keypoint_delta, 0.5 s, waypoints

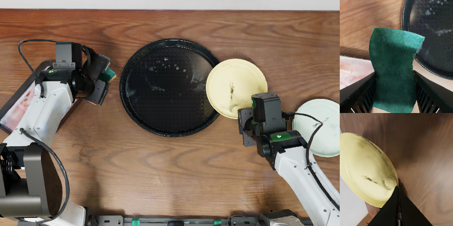R 213 788 254, -7 85 52, 14 53 -84, 2. L -223 783 352, 11 92 37, 91 5 -41, 59. Camera 885, 0 94 33, 100 0 0

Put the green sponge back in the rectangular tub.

R374502571467515465475507474 L337495476501498499516496507
